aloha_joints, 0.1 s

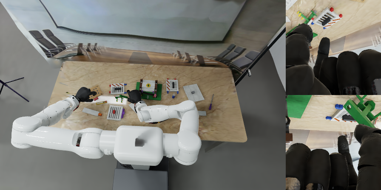R joints -29 -75 -25 -85 12 43 -49, 456 120 107, 21 77 -60, -95 3 -29, 24, tips 8 -129 187, 11 -163 188, -3 -130 114, 11 -124 105, 25 -126 96. L joints 94 19 -48 -108 19 -11 41, 381 359 210, 8 -44 -90, 97 -18 17, 23, tips -14 140 200, -13 162 187, -25 138 99, -4 131 97, 12 130 94. Camera -166 -34 1308, 47 3 -88, 5 -100 -1
[1.641, 0.328, -0.832, -1.881, 0.333, -0.191, 0.710, 0.23, -0.014, 0.140, 0.200, -0.013, 0.162, 0.187, -0.025, 0.138, 0.099, -0.004, 0.131, 0.097, 0.012, 0.130, 0.094, -0.513, -1.309, -0.438, -1.488, 0.202, 0.751, -0.863, 0.24, 0.008, -0.129, 0.187, 0.011, -0.163, 0.188, -0.003, -0.130, 0.114, 0.011, -0.124, 0.105, 0.025, -0.126, 0.096]

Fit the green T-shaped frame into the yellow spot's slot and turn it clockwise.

[1.641, 0.328, -0.832, -1.881, 0.333, -0.191, 0.710, 0.25, -0.013, 0.141, 0.200, -0.013, 0.161, 0.187, -0.025, 0.138, 0.099, -0.004, 0.131, 0.097, 0.012, 0.130, 0.094, -0.535, -1.349, -0.427, -1.435, 0.203, 0.745, -0.873, 0.27, 0.009, -0.130, 0.187, 0.011, -0.162, 0.188, -0.003, -0.130, 0.114, 0.011, -0.124, 0.105, 0.025, -0.127, 0.096]
